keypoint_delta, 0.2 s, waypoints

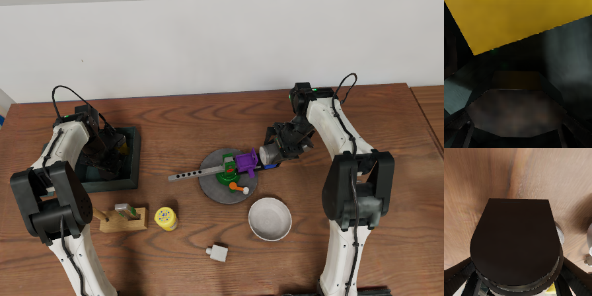R 150 711 374, -41 91 -10, 25 1 -97, 62. L -376 785 359, -4 100 -3, 95 3 -31, 76. Camera 819, -1 88 48, 100 1 0

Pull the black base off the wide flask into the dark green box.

R503501501505502489497501513 L500504498492498501513500494
